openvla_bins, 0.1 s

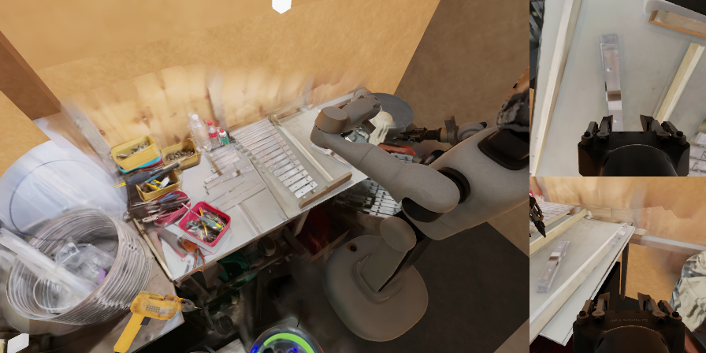R 720 -216 1289, -62 -11 78, 65 -62 43, 45. L 375 -169 1292, -19 41 89, -68 60 -42, 45. Camera 1079, -1 -58 -81

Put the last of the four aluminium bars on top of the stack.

128 128 128 128 128 128 114 128 127 126 128 128 128 115
